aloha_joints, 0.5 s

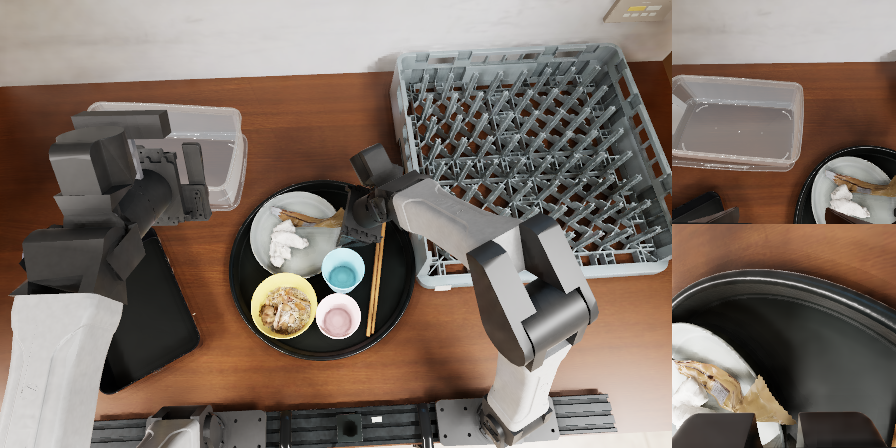R joints 26 117 73 -27 -18 41, 328 1 22, 16 41 -90, -18 -88 -44, 4. L joints -1 72 72 -41 1 0, 336 238 255, 75 -2 -66, -3 -100 0, 74. Camera 69 22 794, 36 -2 -93, -5 -100 0
[-0.012, 1.251, 1.258, -0.723, 0.012, 0.008, 1.00, 0.451, 2.035, 1.276, -0.469, -0.309, 0.719, 0.05]

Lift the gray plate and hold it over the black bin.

[0.014, 1.284, 1.321, -0.888, -0.011, -0.117, 0.88, 0.449, 2.034, 1.288, -0.482, -0.310, 0.717, 0.00]
